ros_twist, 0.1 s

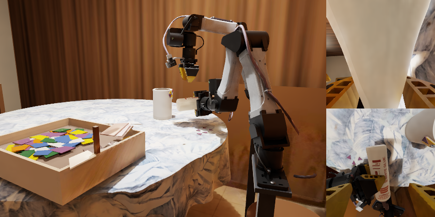R 320 -99 215, 4 3 -100, 45 -89 -1, 83. L 277 -116 101, 61 -78 -17, -13 11 -99, 55. Camera 87 989 326, 30 -93 -22, -95 -30 0

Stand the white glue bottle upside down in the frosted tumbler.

right_twist: {linear: {x: 0.012, y: 0.006, z: -0.030}, angular: {x: -0.06, y: 0.07, z: 0.02}}
right_gripper: {position: 0.084}
left_twist: {linear: {x: -0.002, y: -0.006, z: -0.001}, angular: {x: 0.52, y: -0.68, z: -0.08}}
left_gripper: {position: 0.015}
